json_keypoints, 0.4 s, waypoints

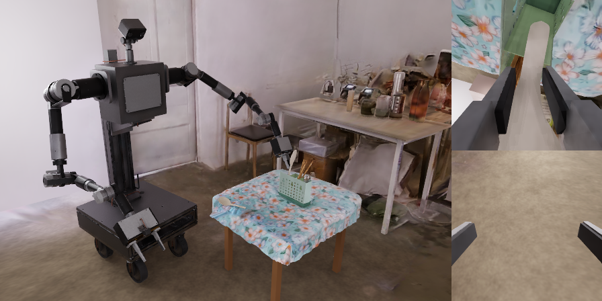R 709 -421 123, 74 0 -67, 0 -100 0, 82. L 741 509 194, 53 -13 -84, -7 98 -20, 20. Base. Camera 1643 -1095 945, -61 72 -34, 76 65 0
{"right": {"points": [619.9, -421.4, 203.7, 709.2, -370.5, 123.6, 708.8, -472.5, 123.1]}, "left": {"points": [678.1, 525.2, 295.2, 739.8, 528.8, 190.4, 742.5, 489.8, 198.3]}, "base": [0.0, 0.0, 0.000]}

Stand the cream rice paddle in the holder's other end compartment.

{"right": {"points": [620.0, -421.3, 203.8, 709.3, -370.4, 123.6, 708.8, -472.4, 123.2]}, "left": {"points": [678.2, 526.0, 277.1, 740.1, 527.0, 172.9, 742.5, 493.3, 179.7]}, "base": [0.0, 0.0, -0.001]}
